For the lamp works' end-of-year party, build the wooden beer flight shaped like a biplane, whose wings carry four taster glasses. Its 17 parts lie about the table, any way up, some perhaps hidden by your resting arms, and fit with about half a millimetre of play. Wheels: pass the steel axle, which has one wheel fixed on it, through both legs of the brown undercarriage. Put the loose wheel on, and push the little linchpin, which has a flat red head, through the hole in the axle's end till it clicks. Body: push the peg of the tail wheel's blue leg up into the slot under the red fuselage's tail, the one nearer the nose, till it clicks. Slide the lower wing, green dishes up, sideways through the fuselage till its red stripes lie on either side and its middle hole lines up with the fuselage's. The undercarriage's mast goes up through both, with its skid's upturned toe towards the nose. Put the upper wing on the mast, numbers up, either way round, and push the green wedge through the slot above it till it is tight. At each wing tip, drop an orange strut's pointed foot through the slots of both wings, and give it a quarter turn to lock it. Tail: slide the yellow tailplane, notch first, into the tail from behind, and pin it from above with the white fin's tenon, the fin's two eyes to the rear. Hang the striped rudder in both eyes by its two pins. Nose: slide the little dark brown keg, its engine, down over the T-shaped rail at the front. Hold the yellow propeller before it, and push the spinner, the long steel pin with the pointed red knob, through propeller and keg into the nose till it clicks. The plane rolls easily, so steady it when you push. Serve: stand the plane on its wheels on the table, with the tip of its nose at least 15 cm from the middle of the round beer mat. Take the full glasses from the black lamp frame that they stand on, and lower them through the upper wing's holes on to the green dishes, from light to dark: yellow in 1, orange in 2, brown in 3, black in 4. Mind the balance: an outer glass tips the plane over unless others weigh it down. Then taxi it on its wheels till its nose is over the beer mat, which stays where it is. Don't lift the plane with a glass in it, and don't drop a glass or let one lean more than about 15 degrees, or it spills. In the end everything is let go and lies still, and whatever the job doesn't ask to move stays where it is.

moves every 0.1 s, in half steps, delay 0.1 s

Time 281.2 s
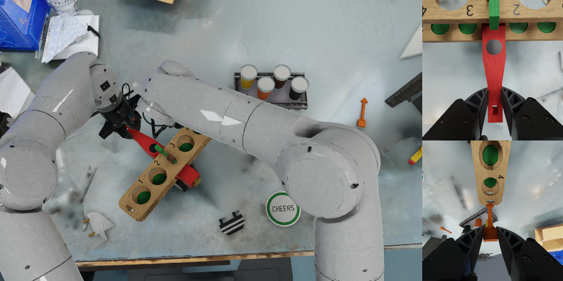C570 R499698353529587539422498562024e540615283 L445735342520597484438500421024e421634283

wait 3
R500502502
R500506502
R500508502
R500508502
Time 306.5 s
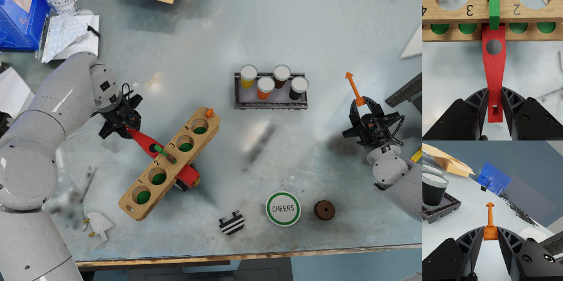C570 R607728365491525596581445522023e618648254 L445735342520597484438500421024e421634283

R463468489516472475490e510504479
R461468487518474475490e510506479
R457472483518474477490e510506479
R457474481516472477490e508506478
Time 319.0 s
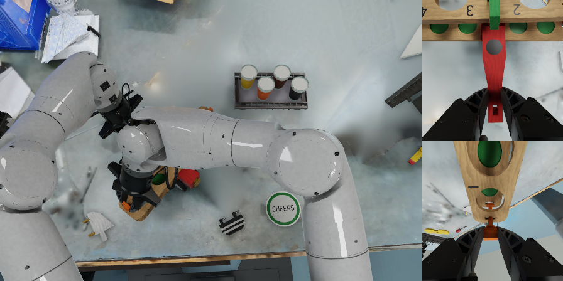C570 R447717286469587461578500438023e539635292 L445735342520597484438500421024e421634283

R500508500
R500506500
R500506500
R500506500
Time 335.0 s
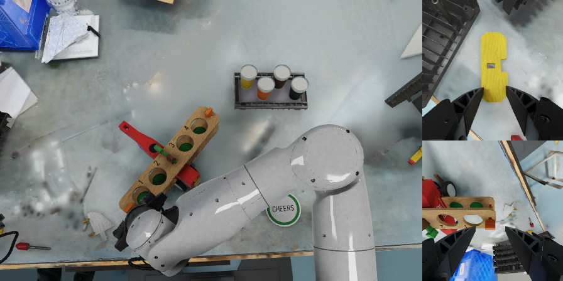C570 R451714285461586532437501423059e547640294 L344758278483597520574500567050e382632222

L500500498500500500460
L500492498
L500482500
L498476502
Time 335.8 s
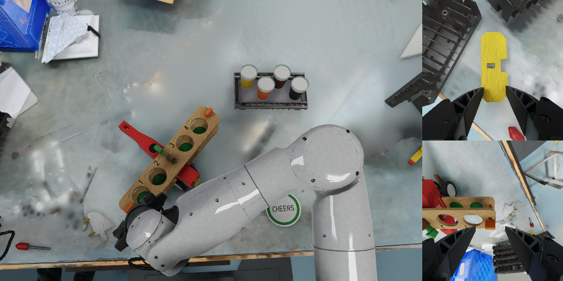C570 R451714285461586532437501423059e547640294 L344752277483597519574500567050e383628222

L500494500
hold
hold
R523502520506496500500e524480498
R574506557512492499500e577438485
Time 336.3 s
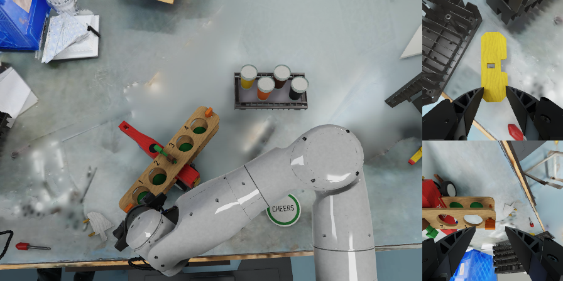C570 R452714286460586533438501422059e551636293 L344752277483597519574500567050e384627222

R619506576512490497500e617410466
R608500560508494497500e601428463
R558500526e548468479
R516502505
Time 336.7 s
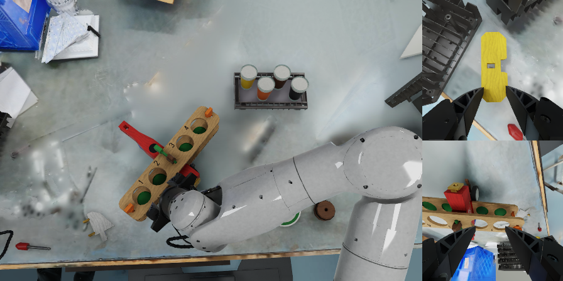C570 R469714296459584536442507419059e565626289 L344752277483597520574500567050e384627222

hold
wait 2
R511508509e506496496
R536526531496502500500e527492490
R569544553492506499500e547488481
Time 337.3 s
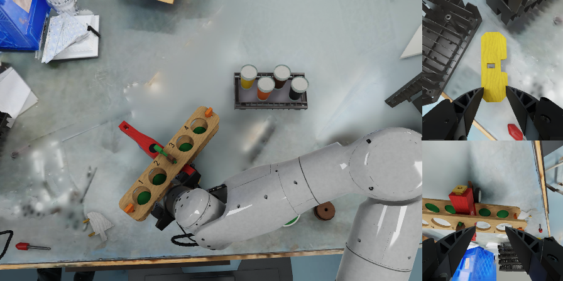C570 R472716298459584534443505418059e569624287 L344752277483597520574500567050e384627222

R592552561490508499500e558488476
R591546550490508499500e554490476
R566530531494508500500e537494483
R531512514e517498491
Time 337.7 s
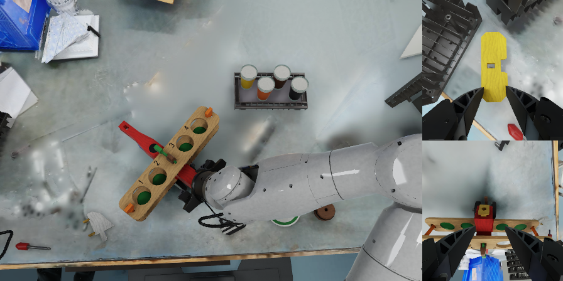C570 R488725308460586531439500421059e577622284 L344752277483597520574500567050e384627222

R508504503
hold
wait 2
R496508502
R492516503
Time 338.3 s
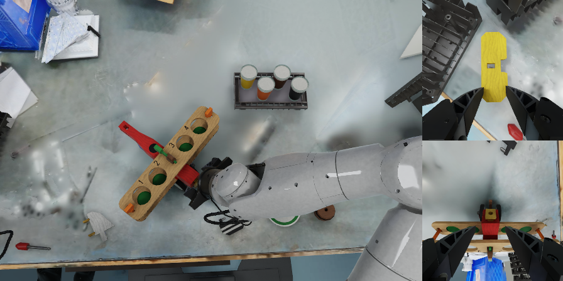C570 R488725308460586531438500421059e578623283 L344752277483597520574500567050e384627222

R492522505
R492520505
R494514504
R496512504
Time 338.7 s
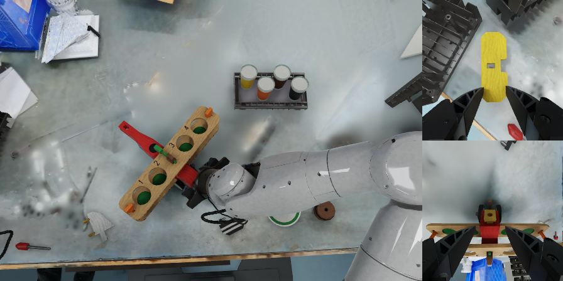C570 R487729309460586531439500421059e576625285 L344752277483597520574500567050e384627222

R496514506
R496516506
R496512504
R496510502
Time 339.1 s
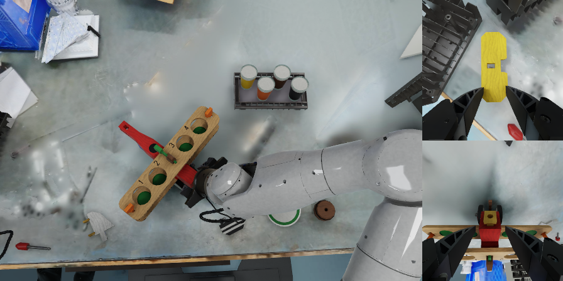C570 R486731310460586531438500421059e574626287 L344752277483597520574500567050e384627222

R496510502
R496510504
R498510504
R498508504
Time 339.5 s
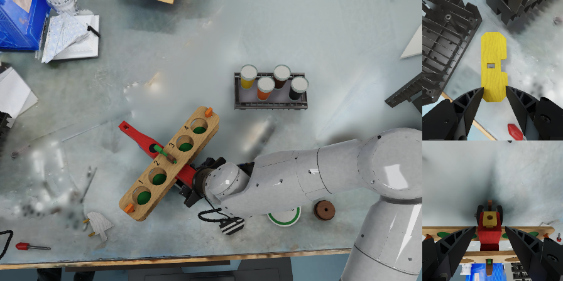C570 R485733311460586531438500421059e573627287 L344752277483597520574500567050e384627222

R498506502
R498506500
R498508500
R498508502
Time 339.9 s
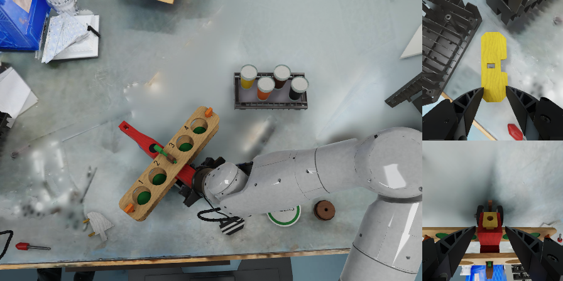C570 R484734311460586531438500421059e572628288 L344752277483597520574500567050e384627222

R496508504
R496508502
R496508502
R498508502
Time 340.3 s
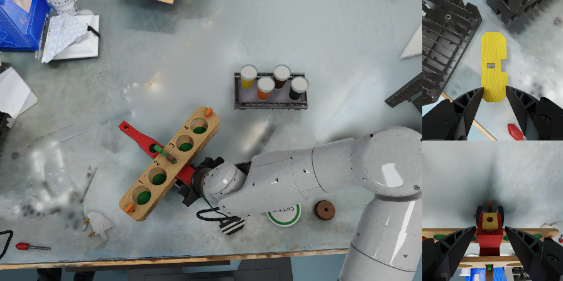C570 R484735311460586531438500421059e571629289 L344752277483597520574500567050e384627222

R498506502
R498506500
R498506500
R498506502
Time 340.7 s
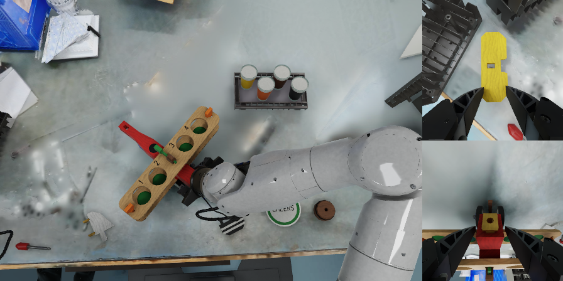C570 R483736312460586531438500421059e571629289 L344752277483597520574500567050e384627222

R498504502
hold
R500502498498500500460
R500502500498500500460
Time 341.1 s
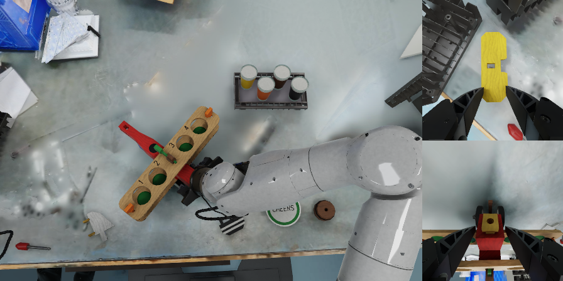C570 R483736312460586531439500421046e570630289 L344752277483597520574500567050e384627222

R500502500500500500460
R500502500500500500461
R500502498500500500461
R502502498500500500461
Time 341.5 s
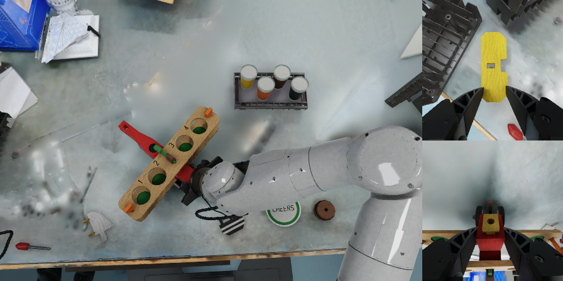C570 R483736312460586531439500421040e570630289 L344752277483597520574500567050e384626221

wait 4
L504492502498500498490e502496498
L516468503494498496490e507484490
L530436504490496493490e513470479
L546408503487496489490e520460467
L554392498487500489490e525456458
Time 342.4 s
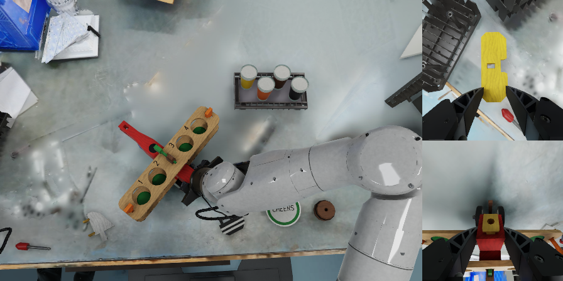C570 R483736312460586531439500421040e570630289 L351742275489599509572501569050e386622218

L555388492489506489490e528458450
L551396484489510491490e526466450
L537414483492510493490e523476455
L523446490498508496490e514486469
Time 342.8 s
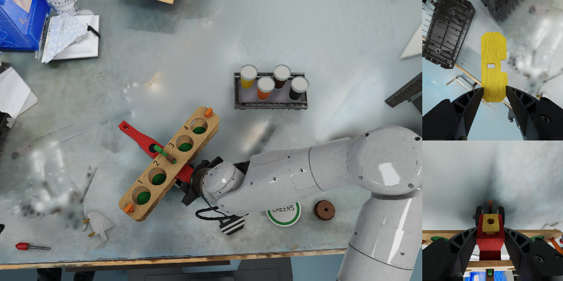C570 R483736312460586531439500421040e570630289 L362722271497600500576502565050e390615210

L506476498e507494486
L502494500
hold
hold
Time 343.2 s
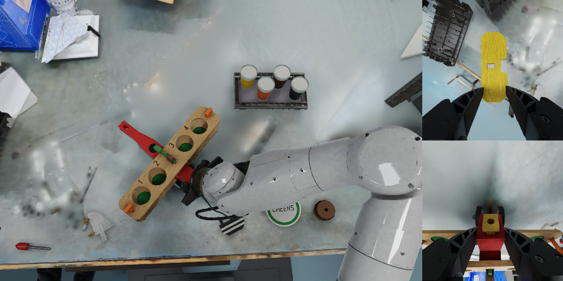C570 R483736312460586531439500421040e571630289 L363719271498600500577502564050e392613208

hold
L496498506500500502490e502496506
L487492521501504508490e503492516
L473482542505512514490e504486528
L467474566507520519490e507482543
L468472588508526523490e508480557
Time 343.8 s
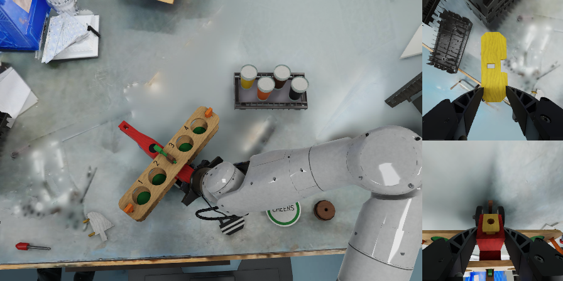C570 R483736312460586531439500421040e571630289 L359715279490599504582506557050e393611213

L478472609508534523490e511482569
L499478626509542521490e512486581
L522488642509550519490e514492591
L554504646505558512490e515500597
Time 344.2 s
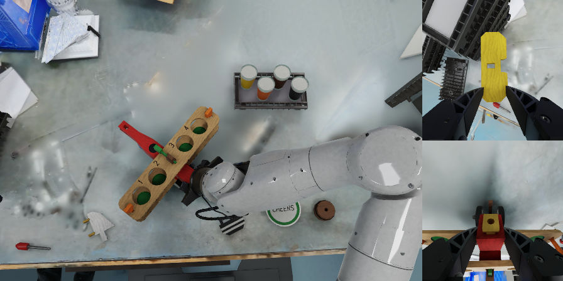C570 R483736312460586531439500421040e571630289 L358709306478596518594515531050e395609228

L584522646503562508490e517512601
L611542636500564502490e517524601
L636560616496566496490e517534599
L648572594495564492490e518542593
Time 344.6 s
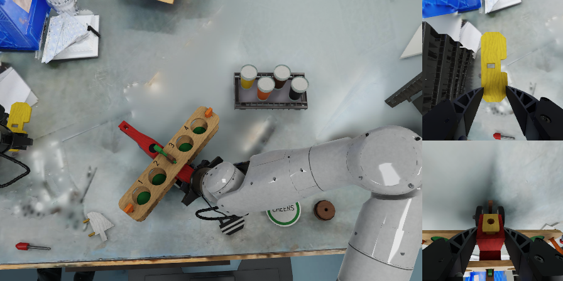C570 R483736312460586531439500421040e571630289 L380715335488595529598517486050e398612247

L652578567493558487490e516548583
L645578544491552485490e515552571
L631572523491546485490e514550561
L608562509493536487490e511544547
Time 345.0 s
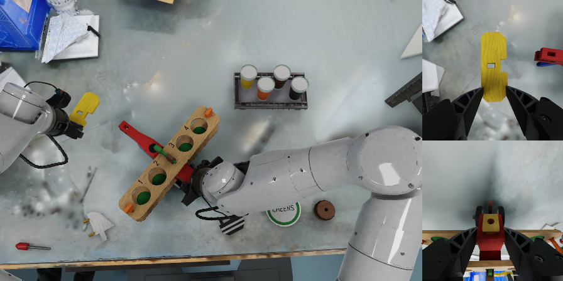C570 R483736312460586531439500421040e571630289 L410728346508596526586506449050e401621261

L578546501493526491490e508536533
L546528499494516494490e505524520
L518512501498506498490e501510508
L502504502
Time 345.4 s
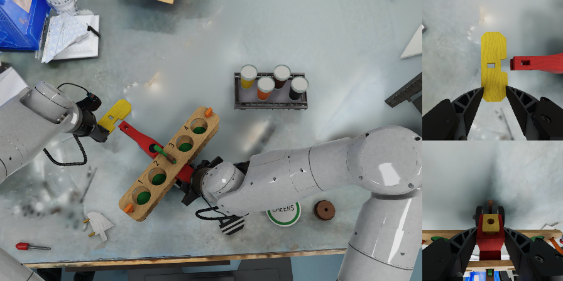C570 R483736312460586531439500421040e571630289 L421735346516597521579500438050e403626266

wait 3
L500500500
L502500498
L504498496
L506498496
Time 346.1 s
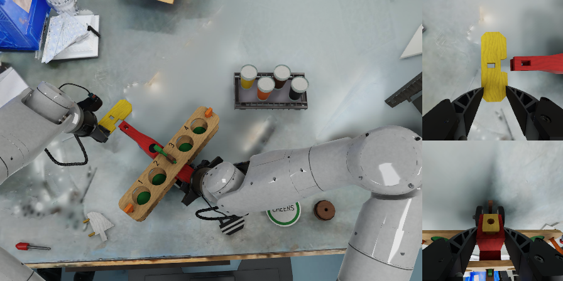C570 R483736312460586531439500421040e571630289 L422735345515597521579501438050e403626267

L506496498
L506496498
L506496498502500498490
L506498498
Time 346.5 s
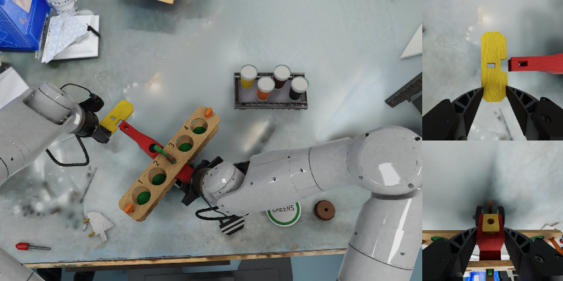C570 R483736312460586531439500421040e571630289 L422734345515597521578501438050e403626266

L504498498
hold
hold
hold
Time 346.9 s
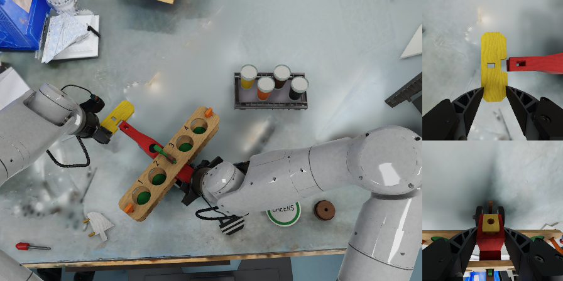C570 R483736312460586531439500421040e571630289 L423734345516596521579501438050e402626266

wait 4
L502498500
L502498498500500498490
L504498496
L504500496
L506500496
L506500496
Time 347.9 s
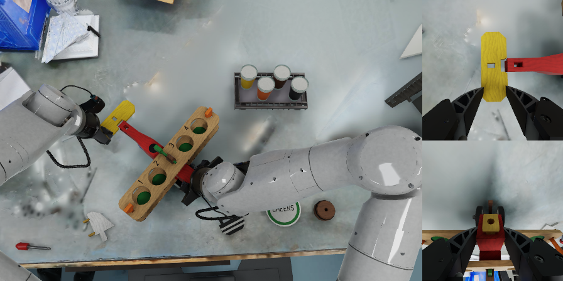C570 R483736312460586531439500421040e571630289 L424734344517596522579500438050e402626265

L506500494
L504500494
L504500494
L504500494
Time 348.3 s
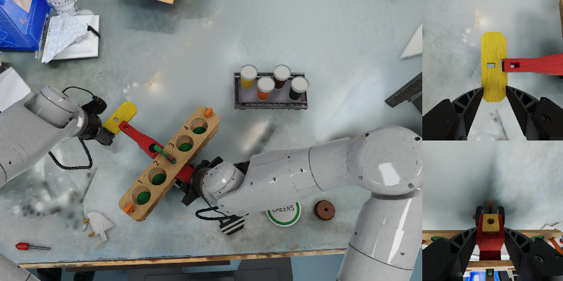C570 R483736312460586531439500421040e571630289 L425734344517596522578501438050e402625265

L506500494
L504500494
L502500496
L502500496
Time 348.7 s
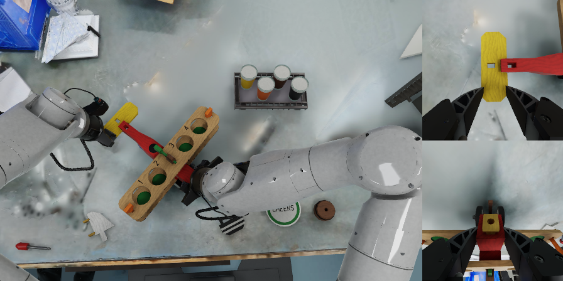C570 R483736312460586531439500421040e571630289 L426734343517596522578500438050e401625264

L502500496
L502500496
L502500496
L504500496
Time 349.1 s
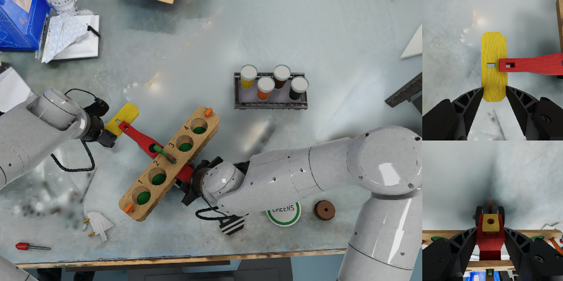C570 R483736312460586531439500421040e571630289 L427734342517596522578500438050e401625264

L504500496
L504500496
L504500496
L502500496
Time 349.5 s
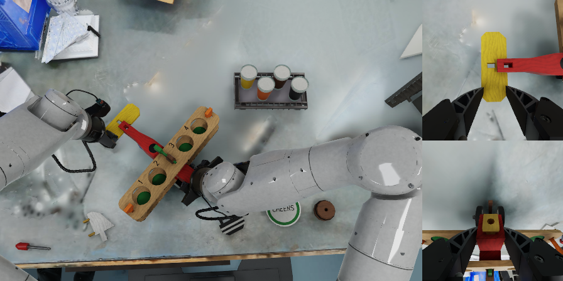C570 R483736312460586531439500421040e571630289 L428734342517596522578500438050e401625264

L502500496
L502500496
L504500496
hold
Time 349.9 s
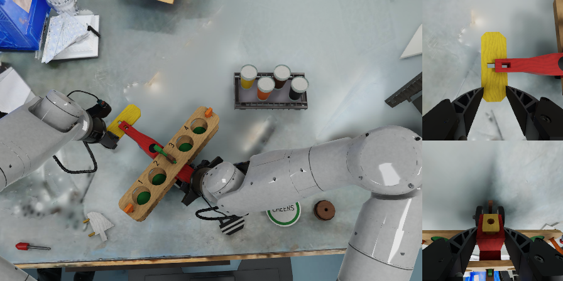C570 R483736312460586531439500421040e571630289 L428734341517596522578500438050e401625264

hold
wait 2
L502500496
L507500492
L509500493
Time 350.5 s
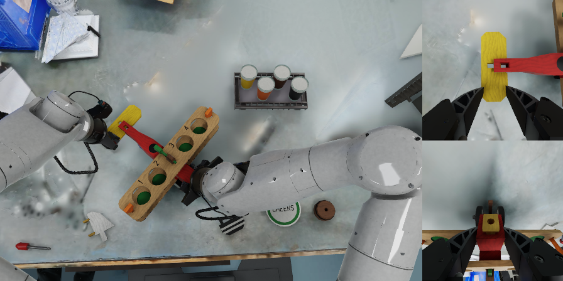C570 R483736312460586531439500421040e571630289 L429734340516596522579500438050e401624264

L509500493
L506500494
L506500494
L506500494
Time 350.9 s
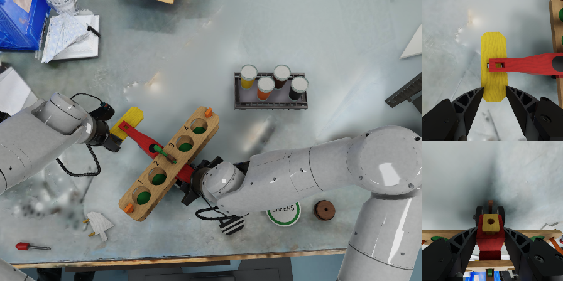C570 R483736312460586531439500421040e571630289 L431734339517596522579500438050e401624263

L506500494
L504500496
L504500496
L504500496
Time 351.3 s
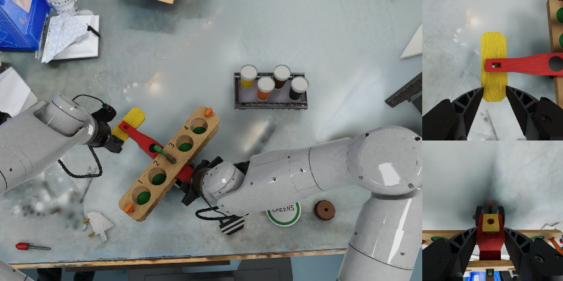C570 R483736312460586531439500421040e571630289 L432734338517596522579500438050e401624263

L504500496
L504500496
L504500496
L504500496
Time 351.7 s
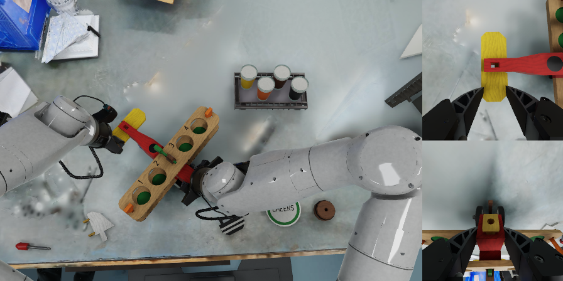C570 R483736312460586531439500421040e571630289 L432734338516596522579501438050e400624263

L506500496
L506500496
L506500496
L506500496
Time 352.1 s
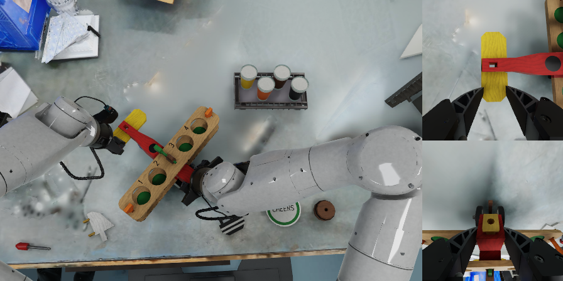C570 R483736312460586531439500421040e571630289 L433734337516596522579501438050e400624262

L506500496
L504500496
L504500498
hold
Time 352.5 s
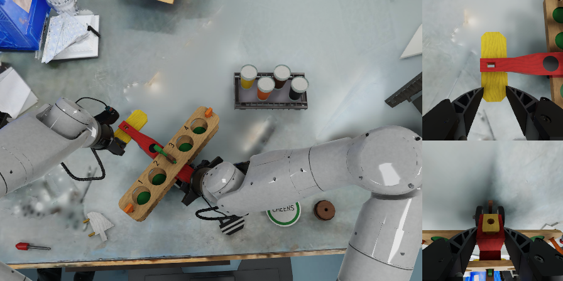C570 R483736312460586531439500421040e571630289 L433734337516596522579501438050e400624262

hold
L502500498500500500514
L502500498500500500513
L502500500500500500511
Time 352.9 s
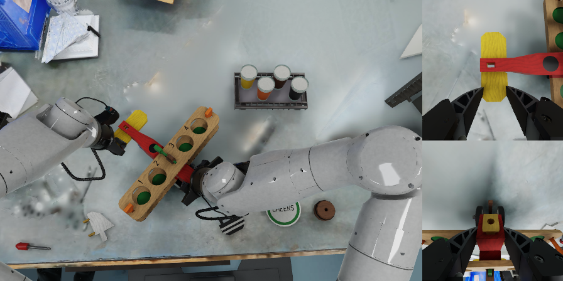C570 R483736312460586531439500421040e571630289 L434734337516596522579500438060e400623262

hold
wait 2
L496490498
L494480496
L494474494
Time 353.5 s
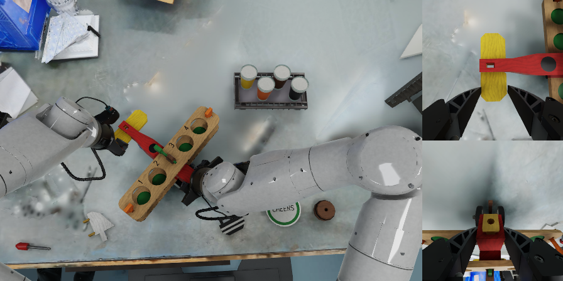C570 R483736312460586531439500421040e571630289 L433732336516596522579501438060e400623261

L494476494
L494476494
L494478496
L496486498
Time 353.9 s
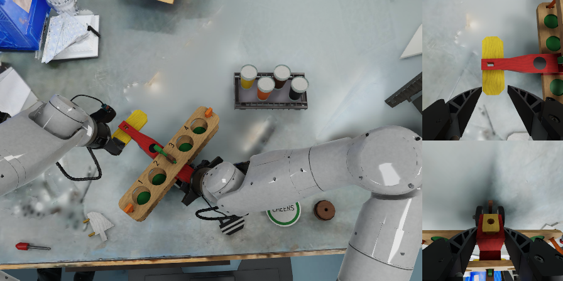C570 R483736312460586531439500421040e571630289 L433727335516596522579501438061e399621259

L498496498
hold
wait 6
L491504485498504504500e498496494
L472516448493512512500e495488482
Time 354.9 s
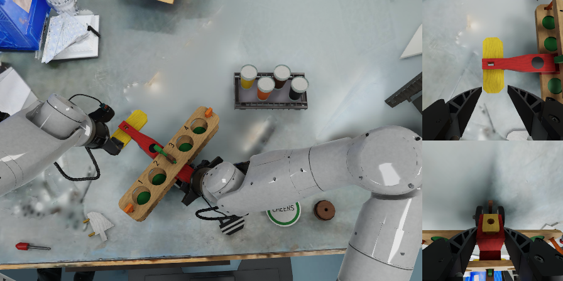C570 R483736312460586531439500421040e571630289 L432727334515597521578501437061e398620256

L454528409489522519500e492480467
L448530386485526521500e491476459
L457524393487524517500e491478461
L473514428491516509500e494486472
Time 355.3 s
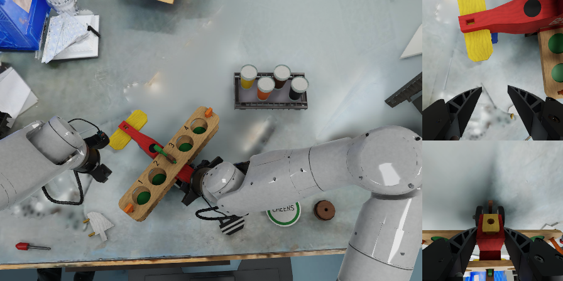C570 R483736312460586531439500421040e571630289 L421734313504599510565505425061e397617252

L492502471496506502500e497494488
hold
hold
hold
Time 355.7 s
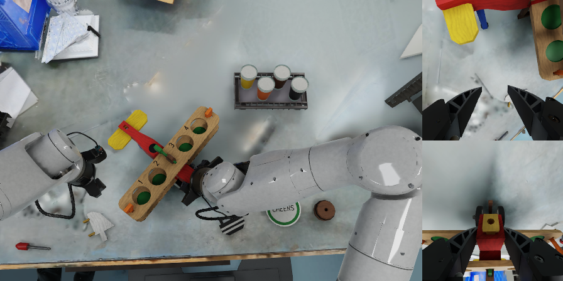C570 R483736312460586531439500421040e571630289 L420734309503600508563504423061e396616248

hold
L491512487500502502500e496502498
L467538454495510508500e489508491
L448566410489518511500e481514485
L450576384485522509500e479518481
L466566385486520505500e481518481
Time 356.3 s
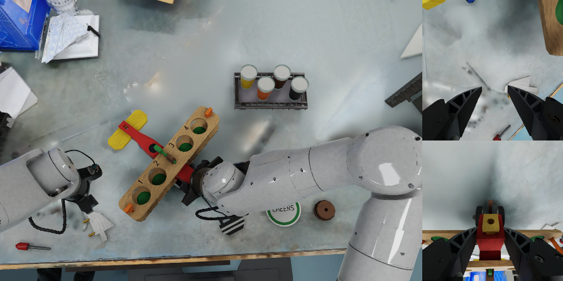C570 R483736312460586531439500421040e571630289 L411745294496600502553504415061e394617246

L484542419490514501500e487512487
L496518466494506500500e494506494
L500504494
hold
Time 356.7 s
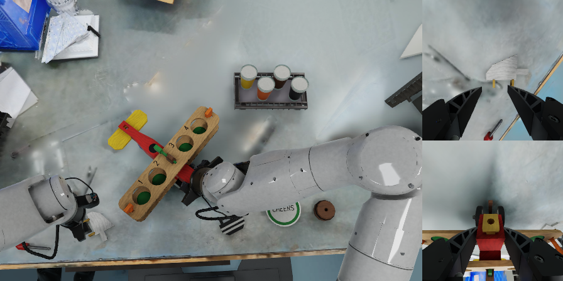C570 R483736312460586531439500421040e571630289 L409750284496600498548500412061e392619244

hold
hold
L498512500500500500467
L498522500500502500467
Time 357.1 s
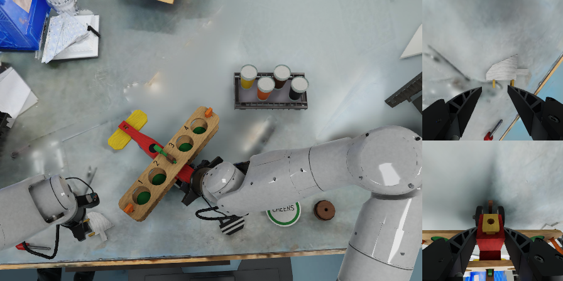C570 R483736312460586531439500421040e571630289 L409751284496600498548500412049e392620245

L498518498500502498479
L500516498500500498495
L500518500
L500520498
